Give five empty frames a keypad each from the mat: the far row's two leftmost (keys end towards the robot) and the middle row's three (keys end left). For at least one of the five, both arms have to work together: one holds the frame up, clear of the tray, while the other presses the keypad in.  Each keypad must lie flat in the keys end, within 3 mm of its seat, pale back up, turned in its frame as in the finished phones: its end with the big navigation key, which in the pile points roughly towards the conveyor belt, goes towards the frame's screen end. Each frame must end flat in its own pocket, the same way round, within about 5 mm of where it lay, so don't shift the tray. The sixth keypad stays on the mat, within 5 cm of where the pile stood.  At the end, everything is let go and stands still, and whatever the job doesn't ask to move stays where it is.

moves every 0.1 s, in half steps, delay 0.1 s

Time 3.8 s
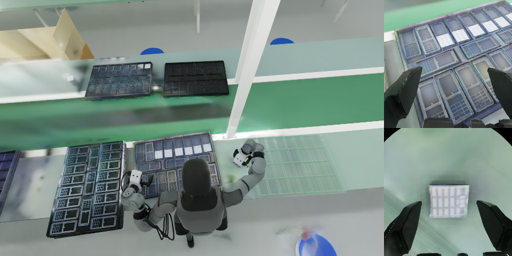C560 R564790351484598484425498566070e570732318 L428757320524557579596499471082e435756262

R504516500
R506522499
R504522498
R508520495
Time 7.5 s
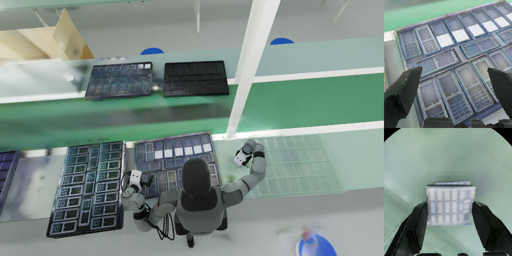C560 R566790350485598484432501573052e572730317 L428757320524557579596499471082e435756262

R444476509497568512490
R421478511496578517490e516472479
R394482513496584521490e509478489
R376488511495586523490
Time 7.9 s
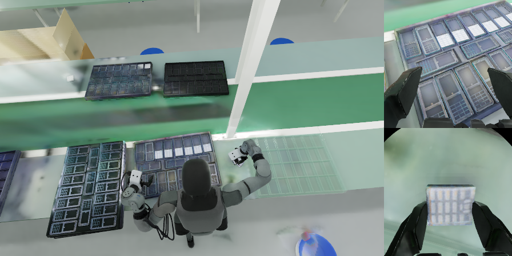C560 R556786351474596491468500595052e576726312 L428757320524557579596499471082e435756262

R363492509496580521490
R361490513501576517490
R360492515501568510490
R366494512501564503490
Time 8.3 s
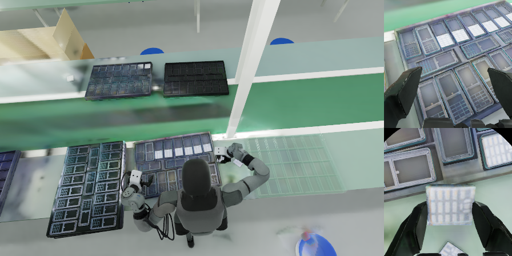C560 R531786353460592505515501599052e572728316 L428757320524557579596499471082e435756262

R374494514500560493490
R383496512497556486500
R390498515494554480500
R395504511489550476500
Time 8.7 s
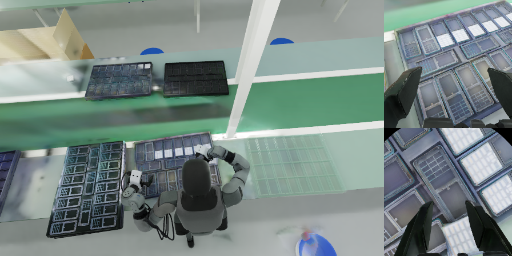C560 R503786356469593519550499586041e554739328 L428757320524557579596499471082e435756262

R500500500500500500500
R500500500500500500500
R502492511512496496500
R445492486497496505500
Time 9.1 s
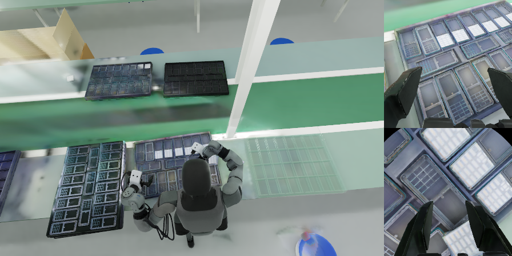C560 R496787354472594517554501584041e546739331 L428757320524557579596499471082e435756262

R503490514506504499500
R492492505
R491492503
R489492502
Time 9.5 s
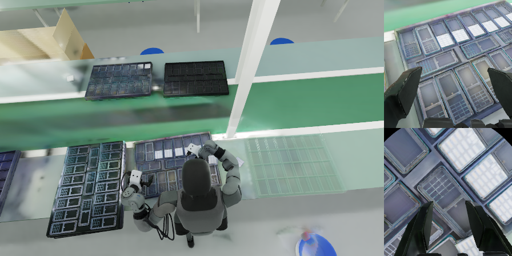C560 R498787356474595519556498583041e542740332 L428757320524557579596499471082e435756262

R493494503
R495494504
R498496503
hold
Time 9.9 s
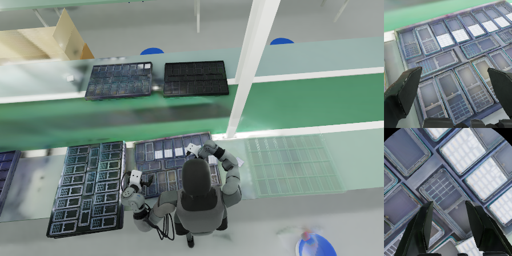C560 R497786356474595519555498583041e542740332 L428757320524557579596499471082e435756262

hold
hold
R500492500500500500540
R502484501500498500540
R525480495495486497525
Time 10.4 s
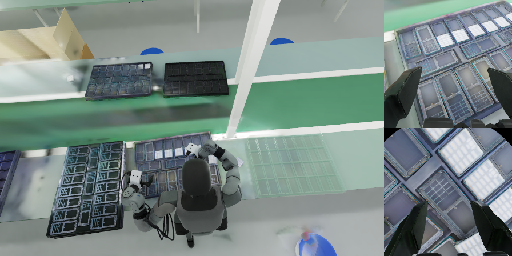C560 R497785357473594520555498584073e544737332 L428757320524557579596499471082e435756262

R551480490494474491507
R586486489494456484500
R602494482491442480500
R603506483491442480500
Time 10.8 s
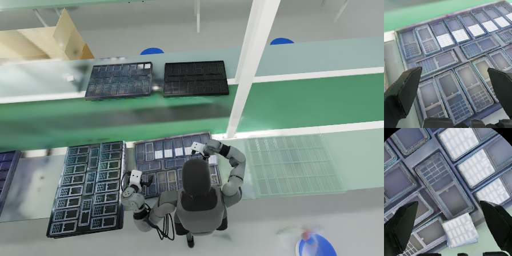C560 R508780356475596513541498591079e551729332 L428757320524557579596499471082e435756262

R586518477489446484500
R561522482490462489500
R544522490494472491500
R523518498498486496500
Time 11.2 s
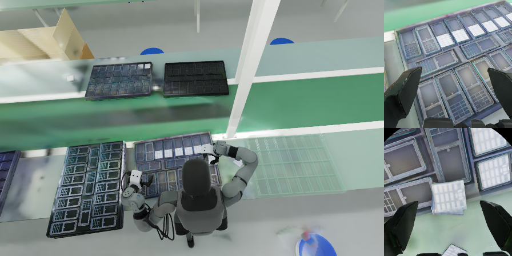C560 R523782353481598501512501599079e561719328 L428757320524557579596499471082e435756262

R514512504502494497500
R507508504
R508506503
R506504502
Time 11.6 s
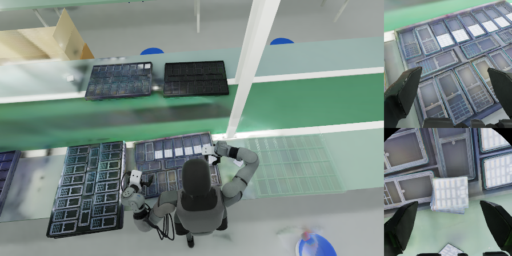C560 R524783353482598501508500600079e562719328 L428757320524557579596499471082e435756262

R505504503
R505504503
R507502504
R505502503
R503500502
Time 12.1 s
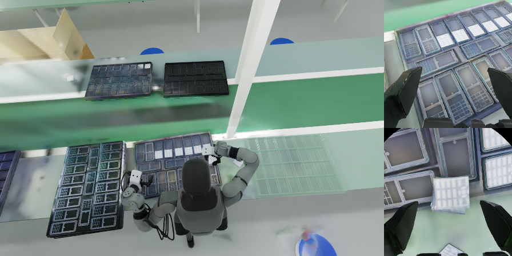C560 R524784353482598501508500600079e562719328 L428757320524557579596499471082e435756262

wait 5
R500504500500500500493
R499506502501500498493
R497508501502500497500
R496508500
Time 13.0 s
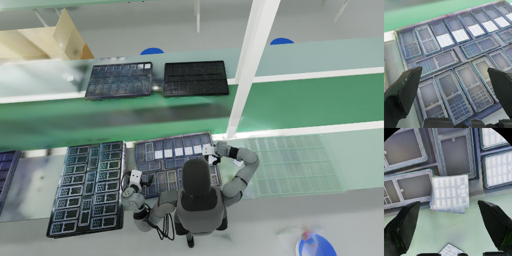C560 R524784353483599502509500600074e561719328 L428757320524557579596499471082e435756262

R497510498500500496500
R497508498
R498508499502500497500
R498508499503500495500
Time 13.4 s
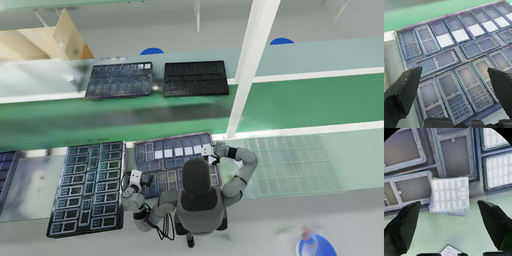C560 R524786353485599503509498600073e560720329 L428757320524557579596499471082e435756262

R497510498
R494510498502500497500
R495510497
R495508497500500496500
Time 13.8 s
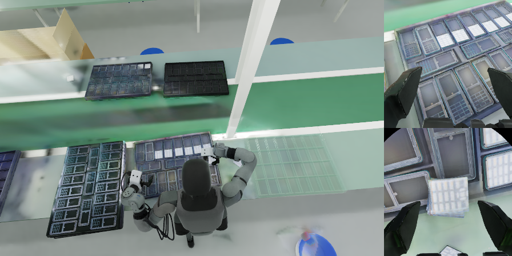C560 R524787354488599505510496599073e559721329 L428757320524557579596499471082e435756262

R495506497
R495506497
R498508499
R499510497
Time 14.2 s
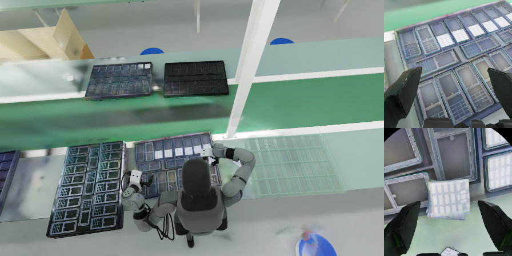C560 R523788354489599505510496599073e559722330 L428757320524557579596499471082e435756262

R501510498
R500510500
R500510500
R498510499
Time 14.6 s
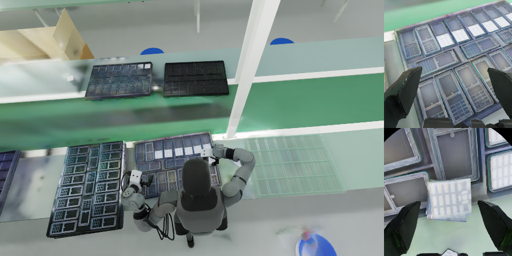C560 R524790353489599505510496599073e559723330 L428757320524557579596499471082e435756262

R498508499
R499508497
R499510497
R498510499
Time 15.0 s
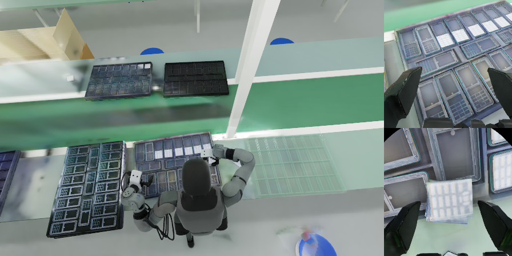C560 R524791353489599505510496599073e559724330 L428757320524557579596499471082e435756262

R500510500
R500508500
R498506499
R498504499
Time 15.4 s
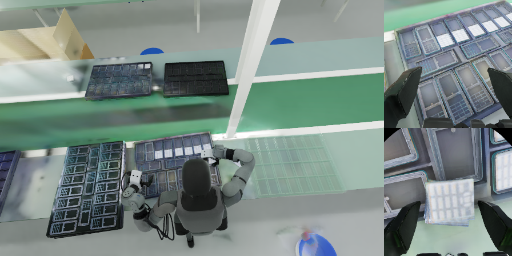C560 R525792354489599505510496599073e559725330 L428757320524557579596499471082e435756262

R498504499
R499504497
R499502497
hold
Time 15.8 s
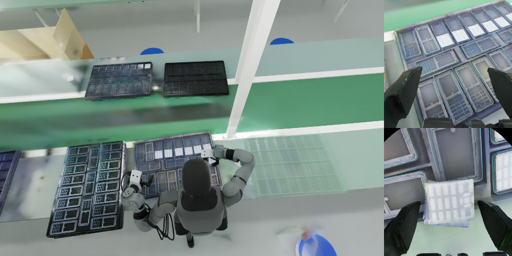C560 R524793354489599505510496599073e559725330 L428757320524557579596499471082e435756262

hold
hold
R499502497501500498467
R500502500501500498467
R498500499500500500481
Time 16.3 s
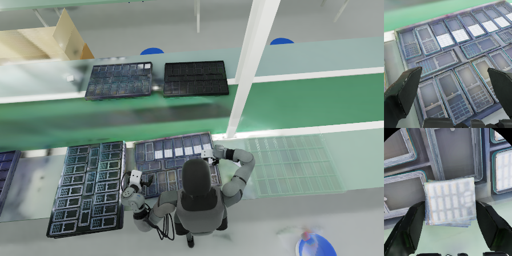C560 R525793354490599506510495599056e559725330 L428757320524557579596499471082e435756262

R497500498499498502489
R497500498499498502489
R498500499500500500489
hold
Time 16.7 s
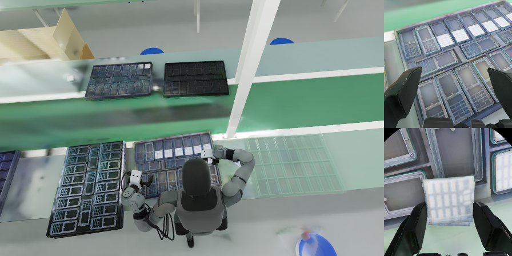C560 R525793354490599506509495599052e559725330 L428757320524557579596499471082e435756262

hold
hold
hold
hold
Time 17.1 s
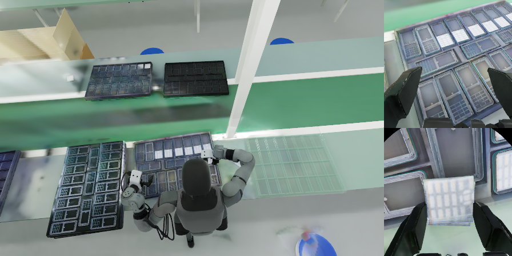C560 R525793354490599506510495599052e559725330 L428757320524557579596499471082e435756262

R498494499
R498490499
R497480501
R500470504
R498464503501510506490
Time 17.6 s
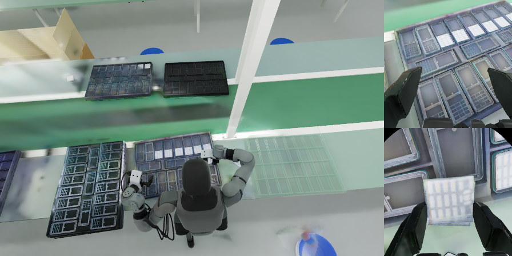C560 R525791353490599506510495599052e559724330 L428757320524557579596499471082e435756262

R493462503503520509490
R472464503504536519490
R455468504506548528490
R415480507509560534490
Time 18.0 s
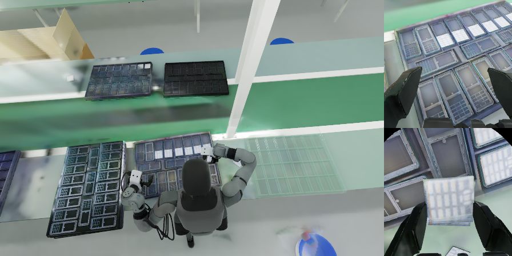C560 R521786353483598510528495596052e557727329 L428757320524557579596499471082e435756262

R384484514513566539490
R374490514508560529490
R388494518504554517490
R407506516497542505490
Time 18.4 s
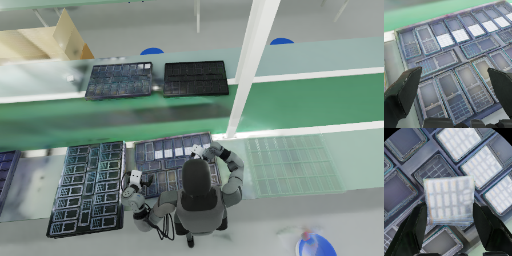C560 R500786355471593522556498583052e547741330 L428757320524557579596499471082e435756262

R420516513492534497490e426488512
R446522510492524495490e442484508
R461526506493518496490
R482524503498510496490
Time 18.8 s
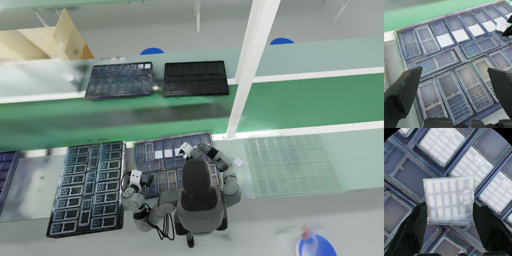C560 R486788356475594523571501571052e533741331 L428757320524557579596499471082e435756262

R491518506
R497514505
R496514502
R497512501
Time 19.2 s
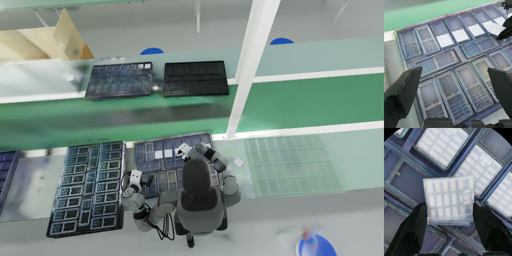C560 R484792357477594524573501568052e531742331 L428757320524557579596499471082e435756262

R497512501
R497506501
hold
hold
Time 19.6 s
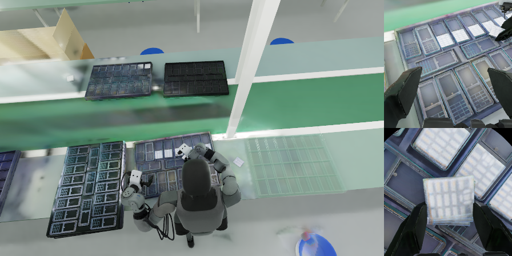C560 R484793357477594524573500568052e531742331 L428757320524557579596499471082e435756262

hold
R498500499500498500515 L504502505500502500484
R498500499500498500515 L508504510499502502484
R497492501500500500510 L520512527496506502492
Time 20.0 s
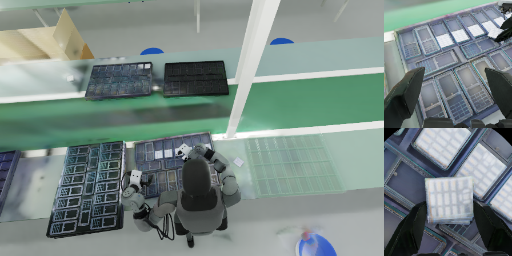C560 R484794357477594523573501569064e531742331 L429757321525556579596499471067e435756263

R499484502 L532520539492510505500
R500472500 L550534556488514507500e477496540
R498464496498498503500 L562544563486516507500e477498554
R513456501501482510500 L585554571482524505500
